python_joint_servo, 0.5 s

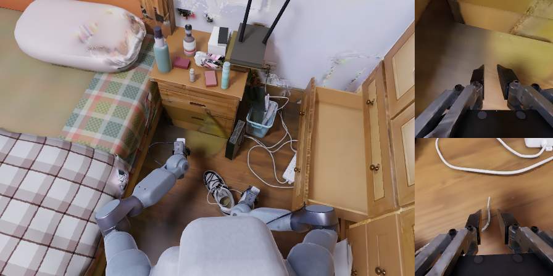R joints -29 58 -67 79 100 35 64, 417 -247 43, 55 -38 -75, -57 -82 0, 24. L joints 23 -65 37 -65 -76 19 -36, 659 133 150, 67 -3 -74, -4 -100 0, 19. Camera 27 38 1448, 47 -3 -88, -5 -100 1
right.servo_j([-0.511, 1.014, -1.168, 1.375, 1.741, 0.614, 1.122])
right.gripper.move(0.024)
left.servo_j([0.406, -1.136, 0.638, -1.143, -1.327, 0.338, -0.630])
left.gripper.move(0.019)

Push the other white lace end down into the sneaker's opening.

right.servo_j([-0.532, 1.018, -1.144, 1.361, 1.731, 0.606, 1.117])
left.gripper.move(0.020)
